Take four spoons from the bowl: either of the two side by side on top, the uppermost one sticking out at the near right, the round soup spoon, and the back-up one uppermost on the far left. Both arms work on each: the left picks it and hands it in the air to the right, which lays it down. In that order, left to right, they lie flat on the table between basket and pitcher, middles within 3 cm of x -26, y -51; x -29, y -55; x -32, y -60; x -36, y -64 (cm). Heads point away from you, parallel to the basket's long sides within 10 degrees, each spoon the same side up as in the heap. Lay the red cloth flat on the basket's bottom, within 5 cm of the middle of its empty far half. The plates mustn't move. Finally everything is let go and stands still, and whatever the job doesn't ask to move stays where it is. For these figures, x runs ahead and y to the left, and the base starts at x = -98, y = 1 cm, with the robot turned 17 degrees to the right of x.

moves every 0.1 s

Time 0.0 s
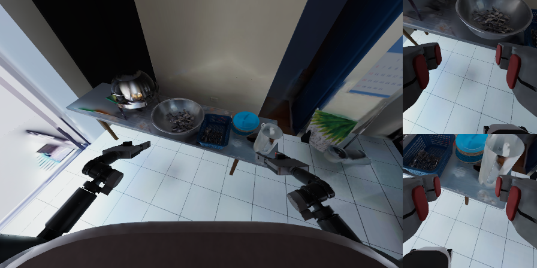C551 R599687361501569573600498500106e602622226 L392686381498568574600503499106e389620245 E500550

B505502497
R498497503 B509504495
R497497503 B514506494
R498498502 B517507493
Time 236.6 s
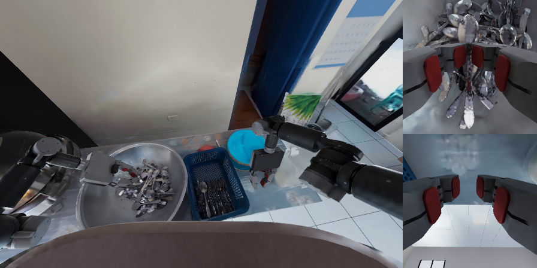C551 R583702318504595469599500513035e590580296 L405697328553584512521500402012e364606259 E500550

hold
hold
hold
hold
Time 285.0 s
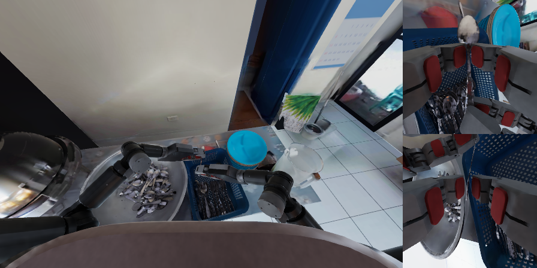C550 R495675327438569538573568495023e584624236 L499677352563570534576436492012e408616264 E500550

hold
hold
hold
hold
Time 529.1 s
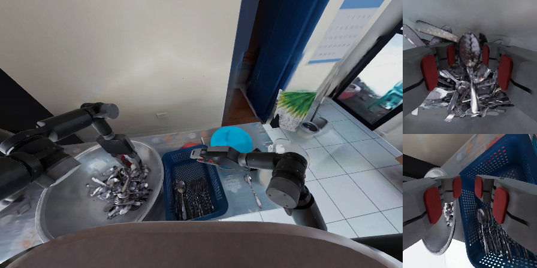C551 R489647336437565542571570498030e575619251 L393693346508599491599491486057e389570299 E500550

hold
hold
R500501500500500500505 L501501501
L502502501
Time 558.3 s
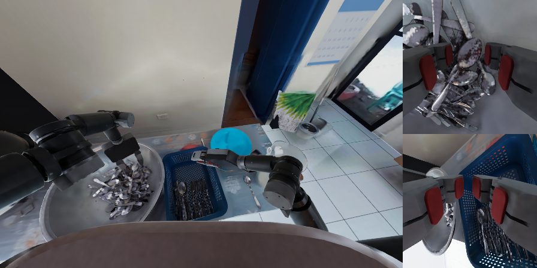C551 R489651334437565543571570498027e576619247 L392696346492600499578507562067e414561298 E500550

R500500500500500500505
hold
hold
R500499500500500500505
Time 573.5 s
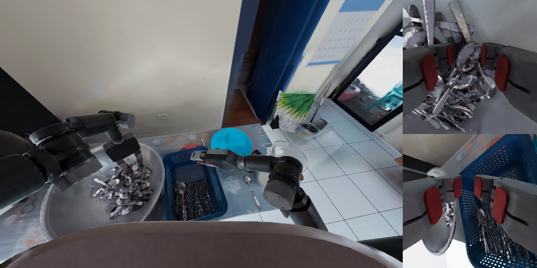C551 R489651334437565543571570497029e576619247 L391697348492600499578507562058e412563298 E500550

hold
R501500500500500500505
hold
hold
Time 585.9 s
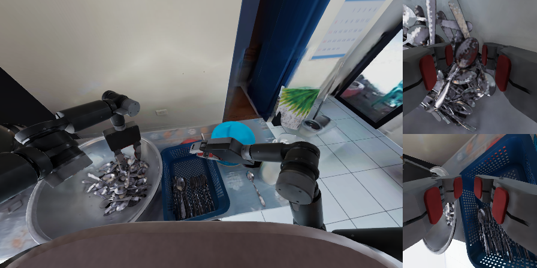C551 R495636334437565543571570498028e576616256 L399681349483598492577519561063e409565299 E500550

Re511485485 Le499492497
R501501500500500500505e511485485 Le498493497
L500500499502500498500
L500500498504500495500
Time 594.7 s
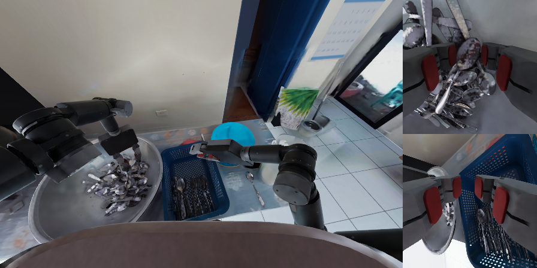C551 R490637332437565542571570498031e573616253 L394684345491600498578508563053e416553295 E500550

hold
hold
R500499500500500500505
hold
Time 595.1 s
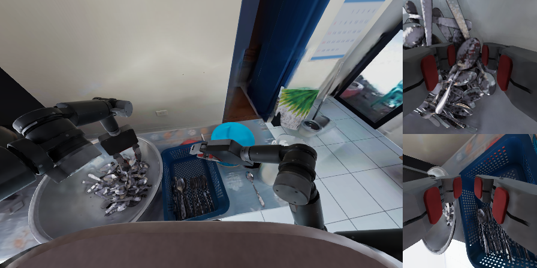C551 R490637332437565542571570498029e573616253 L394684345491600498578508563056e416553295 E500550

hold
hold
hold
hold
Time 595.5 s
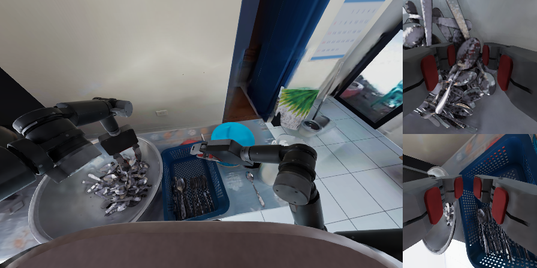C551 R490637332437565542571570498025e573616253 L394684345491600498578508563057e416553295 E500550

hold
R501499500500500500506
hold
hold
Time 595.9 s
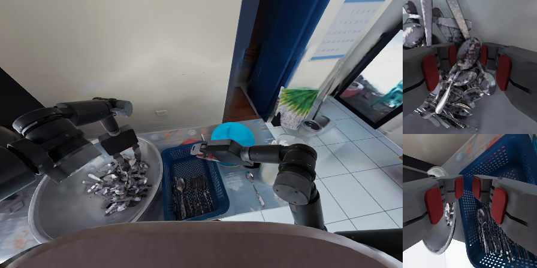C551 R490638332437565542571570498027e573616253 L394684345491600498578508563055e416553295 E500550

R500500500500500500505 L500499501500500500505
hold
hold
L500499500500500500505
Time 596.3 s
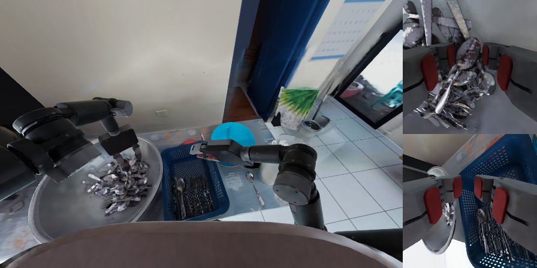C551 R490637332437565542571570498029e573616253 L394684345491600498578508563057e416553295 E500550

hold
hold
L500499500500500500507
R500499500500500500505 L500500500
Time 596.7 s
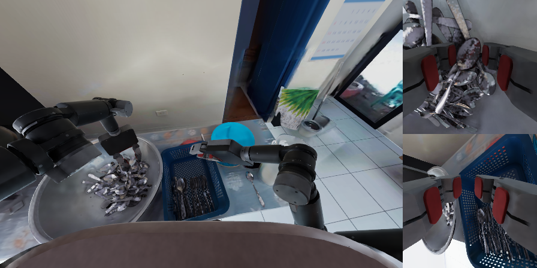C551 R490637332437565542571570498030e573616253 L394684345491600498577508563053e416553295 E500550

L500501500
L501502500500500500507
R500499500500500500505 L500502500
L500502500
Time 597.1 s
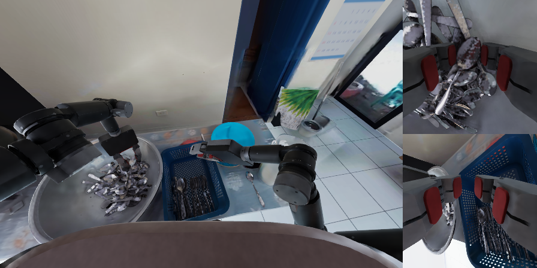C551 R490637332437565542571570498030e573616253 L394685345491600498577508563053e416554295 E500550

L500501501500500500506
L500501500
L500502500
L500500500
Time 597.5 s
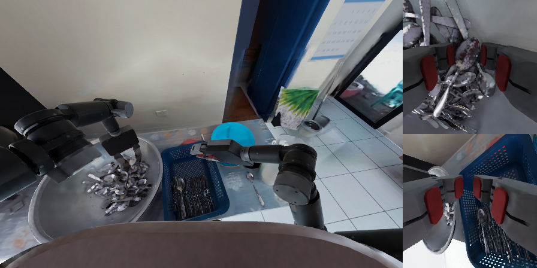C551 R490637332437565542571570498025e573616253 L394685345491600498578508562055e416554295 E500550

L500500500
L500499500
L500498499
L501498499
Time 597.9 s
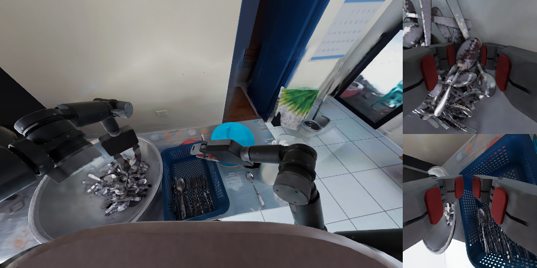C551 R490637332437565542571570498027e573616253 L394685345491600498577508563055e416554295 E500550

R501500500500500500506
hold
hold
hold
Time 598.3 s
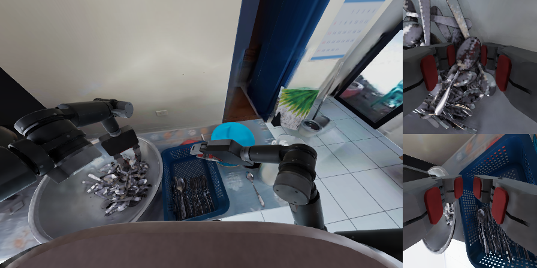C551 R490638332437565542571570498025e573616253 L394685345491600498577508563055e416554295 E500550

R500499500500500500505
hold
hold
R500500500500500500506
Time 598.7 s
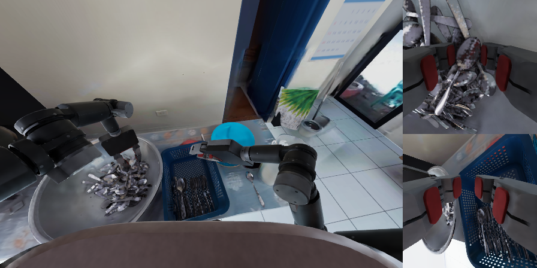C551 R490637332437565542571570498030e573616253 L394685345491600498577508563055e416554295 E500550

hold
hold
hold
hold
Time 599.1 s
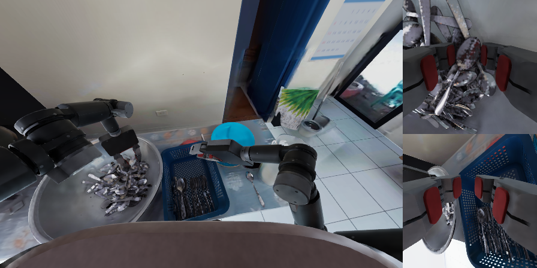C551 R490637332437565542571570498027e573616253 L394685345491600498577508563055e416554295 E500550

hold
hold
hold
hold
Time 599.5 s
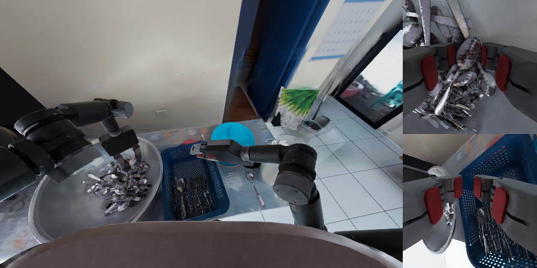C551 R490637332437565542571570498025e573616253 L394685345491600498577508563055e416554295 E500550

hold
R501500500500501500505
hold
hold
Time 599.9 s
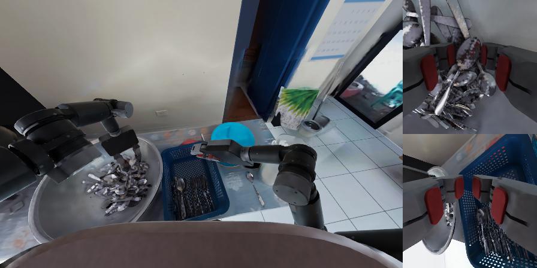C551 R490638332437565542571570498026e573616253 L394685345491600498577508563055e416554295 E500550

R500499501500500500505
hold
hold
hold
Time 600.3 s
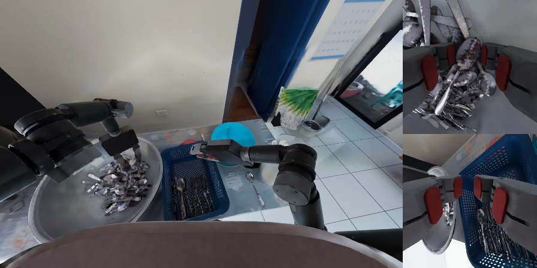C551 R490638332437565542571570498029e573616253 L394685345491600498577508563055e416554295 E500550

hold
hold
hold
R500500500500500500505
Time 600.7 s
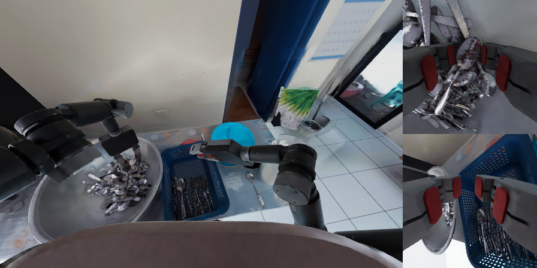C551 R490638332437565542571570498031e573616253 L394685345491600498577508563055e416554295 E500550

hold
hold
hold
R500499500500500500505
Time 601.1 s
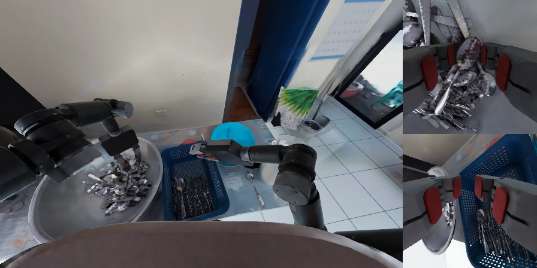C551 R490637332437565542571570498031e573616253 L394685345491600498577508563055e416554295 E500550

R500499500
hold
hold
hold
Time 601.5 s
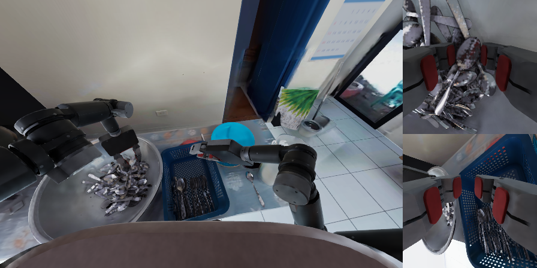C551 R490637332437565542571570498027e573616253 L394685345491600498577508563055e416554295 E500550

hold
hold
hold
hold
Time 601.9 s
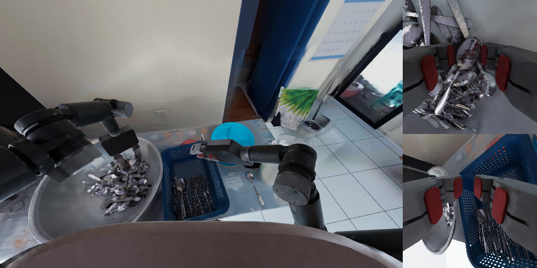C551 R490637332437565542571570498025e573616253 L394685345491600498577508563055e416554295 E500550

hold
R501500500500500500505
hold
hold
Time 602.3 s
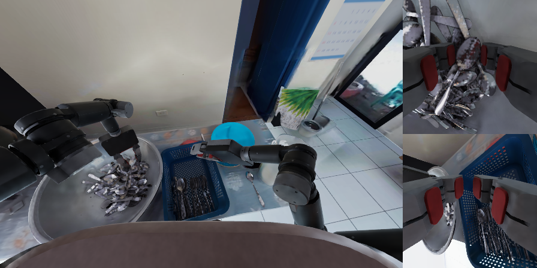C551 R490637332437565542571570498025e573616253 L394685345491600498577508563055e416554295 E500550

hold
R500499500500500500505
hold
hold
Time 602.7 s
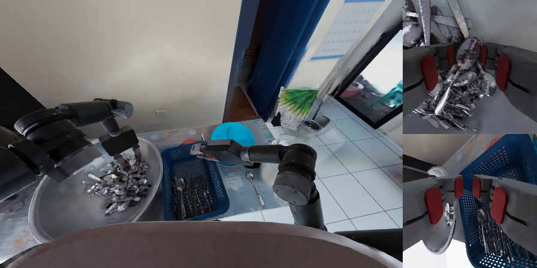C551 R490637332437565542571570498027e573616253 L394685345491600498577508563055e416554295 E500550

R500500500500500500506
hold
hold
R500499500500500501505
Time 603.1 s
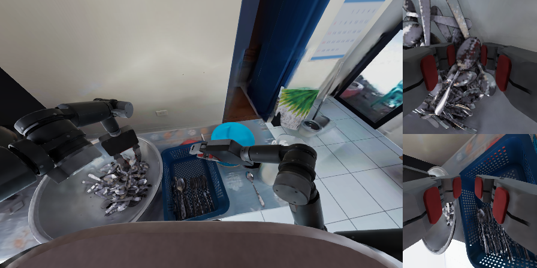C551 R490637332437565542571570498031e573616253 L394685345491600498577508563055e416554295 E500550

hold
hold
hold
hold
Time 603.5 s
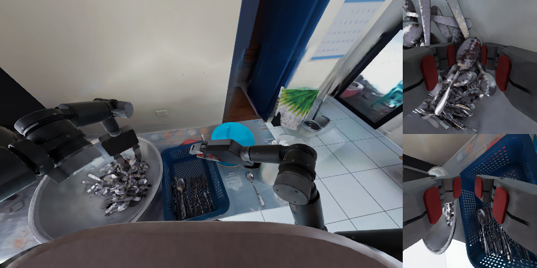C551 R490637332437565542571570498029e573616253 L394685345491600498577508563055e416554295 E500550

hold
hold
R501500500500500500506
hold
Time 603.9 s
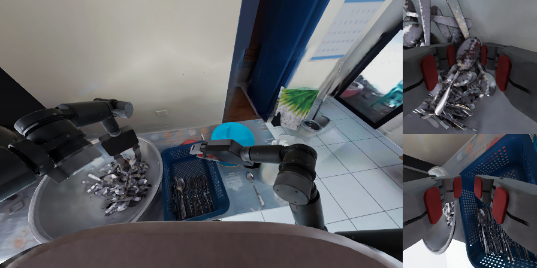C551 R490637332436565542571570498026e573616253 L394685345491600498577508563055e416554295 E500550

hold
R500499500500500500506
hold
hold
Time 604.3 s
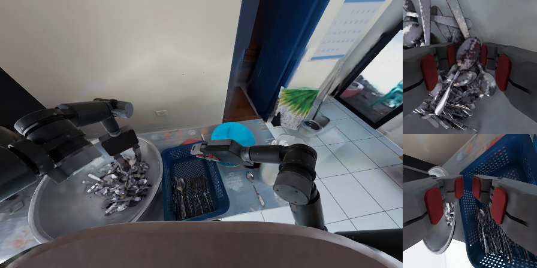C551 R490638332436565542571571498027e573616253 L394685345491600498577508563055e416554295 E500550

R500500500500500500505
hold
hold
hold
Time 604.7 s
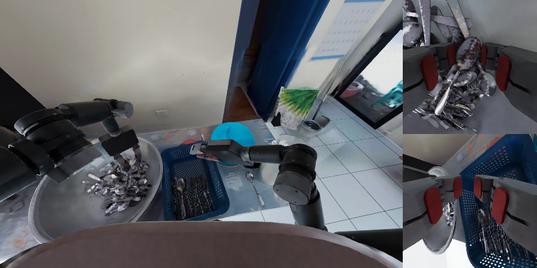C551 R490637332436565542571571498029e573616253 L394685345491600498577508563055e416554295 E500550

hold
hold
hold
hold
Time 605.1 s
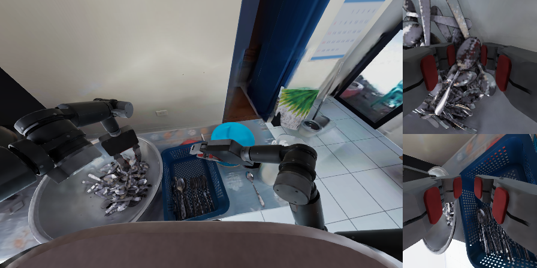C551 R490637332436565542571571498029e573616253 L394685345491600498577508563055e416554295 E500550

hold
hold
hold
hold
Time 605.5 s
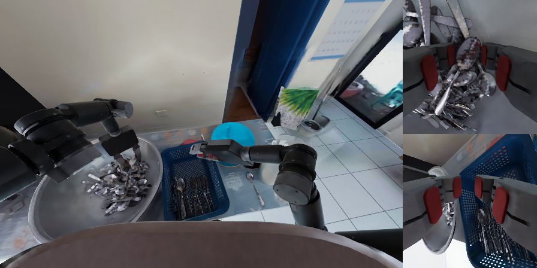C551 R490637332436565542571571498030e573616253 L394685345491600498577508563055e416554295 E500550

hold
hold
R501499500500500500506
hold
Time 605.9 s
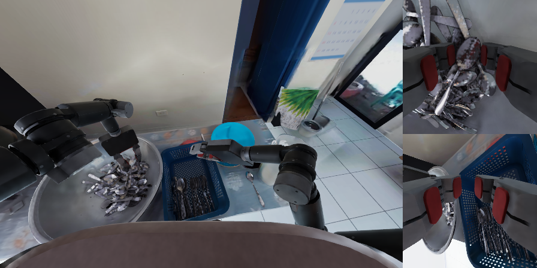C551 R490638332436565542571571498027e573616253 L394685345491600498577508563055e416554295 E500550

hold
hold
hold
hold
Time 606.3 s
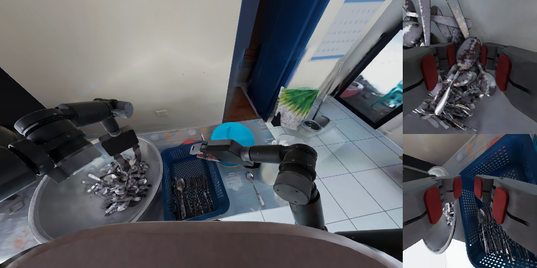C551 R490638332436565542571571498026e573616253 L394685345491600498577508563055e416554295 E500550

hold
R500500500500500500505
hold
hold
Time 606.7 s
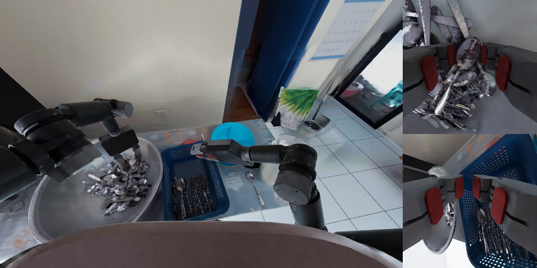C551 R490638332436565542571571498023e573616253 L394685345491600498577508563055e416554295 E500550

R500499500500500500505
hold
hold
hold
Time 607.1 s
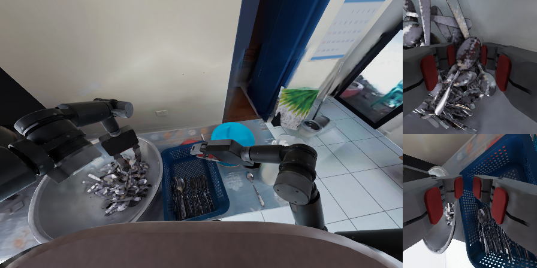C551 R490638332436565542571571498028e573616253 L394685345491600498577508563055e416554295 E500550

R500500500500501500505
hold
hold
R501500500500500500506
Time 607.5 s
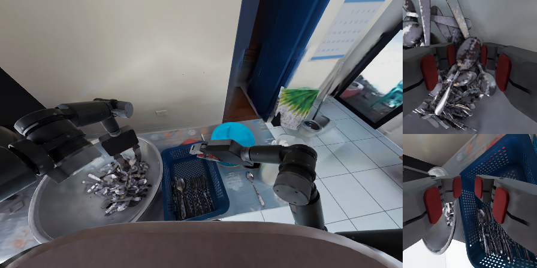C551 R490637332437565542571571498030e573616253 L394685345491600498577508563055e416554295 E500550

hold
hold
R500499500500500500505
L500500501500500500496
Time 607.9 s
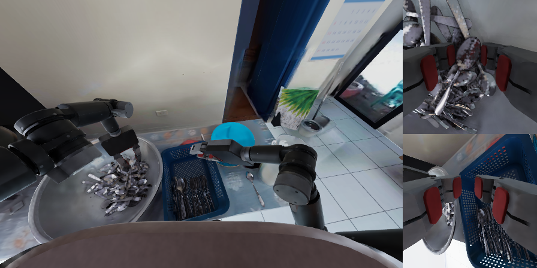C551 R490638332436565542571571498027e573616253 L394685345491600498577508563053e416554295 E500550

hold
L500499501500500500506
hold
L499499501500500500508
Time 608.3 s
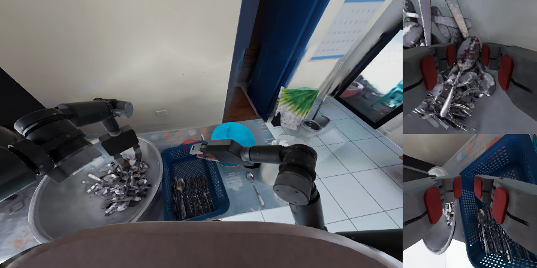C551 R490638332437565542571571498026e573616253 L394685345491600498577508563048e416554295 E500550

hold
hold
hold
hold
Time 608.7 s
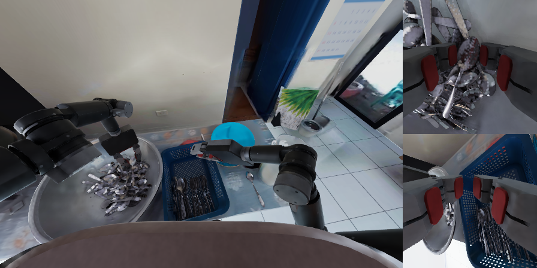C551 R490638332437565542571571498025e573616253 L394685345491600498577508563046e416554295 E500550

hold
hold
hold
hold
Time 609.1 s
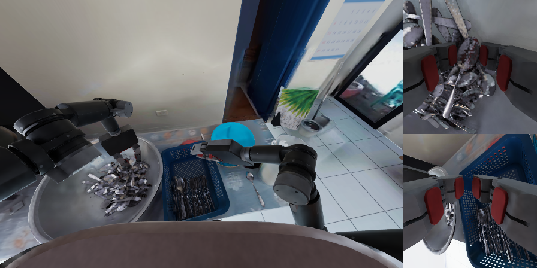C551 R490638332437565542571571498027e573616253 L394685345491600498577508563046e416554295 E500550

R500500500500500500506
hold
hold
R500500500500500500505
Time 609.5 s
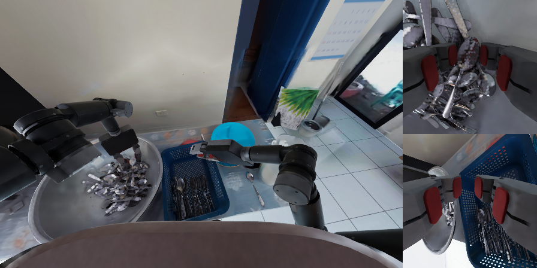C551 R490638332436565542571571498030e573616253 L394685345491600498577508563046e416554295 E500550

hold
hold
hold
hold
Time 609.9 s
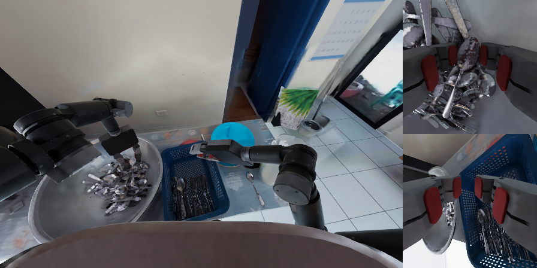C551 R490637332436565542571571498030e573616253 L394685345491600498577508563046e416554295 E500550

hold
hold
R500499500500500500506
hold
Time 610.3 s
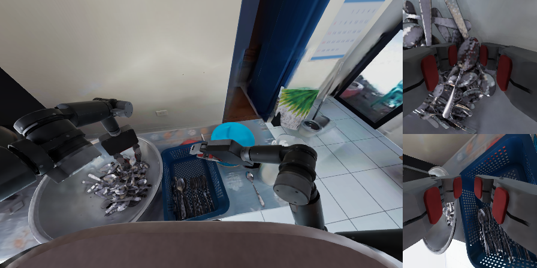C551 R490637332436565542571571498026e573616253 L394685345491600498577508563046e416554295 E500550

hold
R501500500500500500505
hold
hold
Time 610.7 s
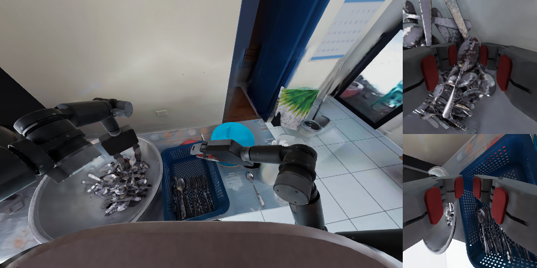C551 R490638332436565542571571498024e573616253 L394685345491600498577508563046e416554295 E500550

hold
R500499500500500500505
hold
hold
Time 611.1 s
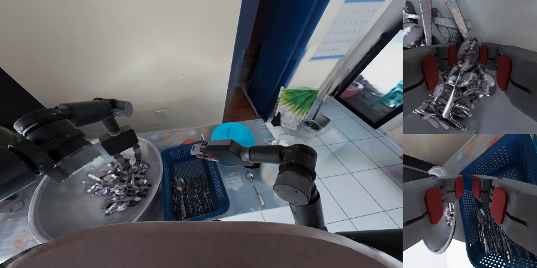C551 R490638332436565542571571498023e573616253 L394685345491600498577508563046e416554295 E500550

R500500500500500500505
hold
hold
hold
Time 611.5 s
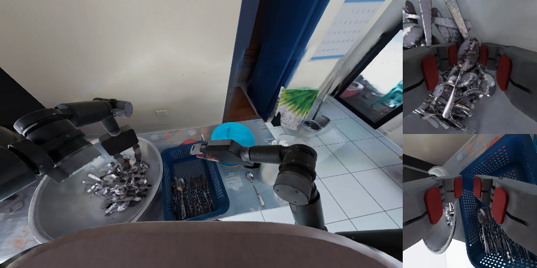C551 R490638332436565542571571498026e573616253 L394685345491600498577508563046e416554295 E500550

hold
hold
hold
R501499500500500500506
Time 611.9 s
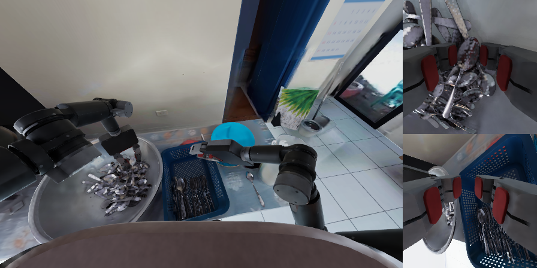C551 R490638332436565542571571498030e573616253 L394685345491600498577508563046e416554295 E500550

hold
hold
hold
hold
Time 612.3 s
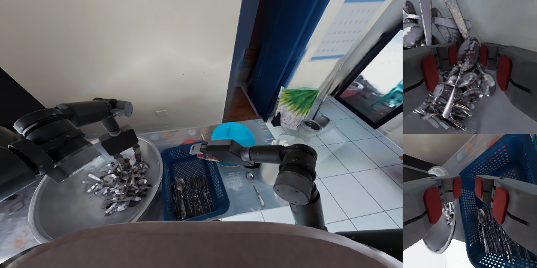C551 R490638332436565542571571498029e573616253 L394685345491600498577508563046e416554295 E500550

hold
hold
R500500500500500500505
hold
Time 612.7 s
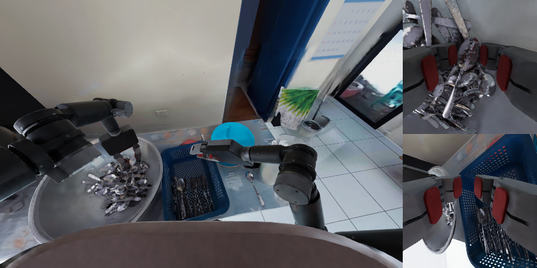C551 R490638332436565542571571498029e573616253 L394685345491600498577508563046e416554295 E500550

hold
R500499500500500500505
hold
hold
